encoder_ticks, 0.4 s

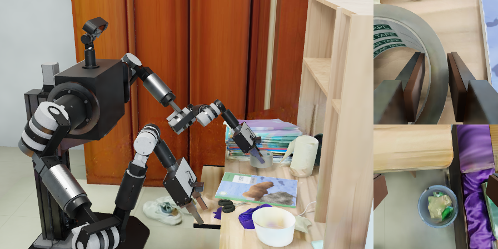R joints 146 -62 -86 -105 32 129 5, 606 -515 127, 52 0 -85, 0 -100 0, 74. L joints -140 -107 150 -69 -1 87 -59, 779 60 61, 64 -5 -77, -7 -100 1, 16. Torso joints 440. Base. Camera 769 -1684 843, -17 92 -34, 98 18 0
3704,1347,1067,851,2408,3518,2105,74,457,825,3756,1259,2032,3038,1378,16,440,0,0,2048

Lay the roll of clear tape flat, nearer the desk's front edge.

3704,1347,1067,851,2408,3518,2105,74,478,835,3774,1201,2033,3065,1384,0,440,0,0,2048
